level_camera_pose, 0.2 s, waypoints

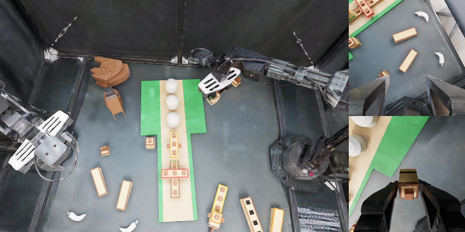R 151 723 434, -7 100 4, 81 3 58, 31. L -265 592 166, 29 94 -19, -55 1 -83, 48. Camera 867, 1 90 44, 100 -1 0
R538681359493600504581503558031 L434648292529594481445501417048

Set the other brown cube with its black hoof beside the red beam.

R530676351490599505573504569000
